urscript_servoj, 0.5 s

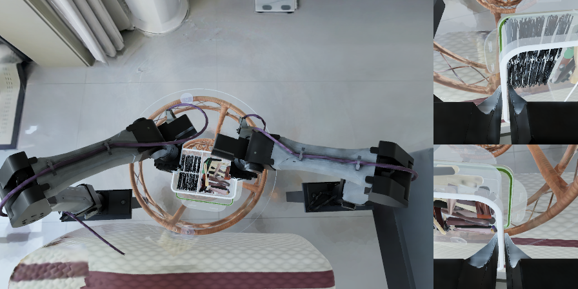R joints 72 103 75 -56 -3 81, 66 -57 89, -1 13 -99, -16 -98 -12, 6. L joints -61 94 65 -57 6 -52, 95 133 89, -6 -12 -99, -16 -98 13, 6. Camera 4 7 873, 21 -1 -98, -4 -100 0
servoj([1.2528, 1.7953, 1.3163, -0.9767, -0.0512, 1.4163]) # right
rq_move(237) # right
servoj([-1.0672, 1.6447, 1.1417, -0.9916, 0.1131, -0.9063]) # left
rq_move(237) # left

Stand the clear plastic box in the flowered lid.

servoj([1.3445, 1.7578, 1.2245, -0.8954, -0.0087, 1.5219]) # right
rq_move(255) # right
servoj([-1.1491, 1.5963, 1.0341, -0.8999, 0.0961, -0.9726]) # left
rq_move(255) # left
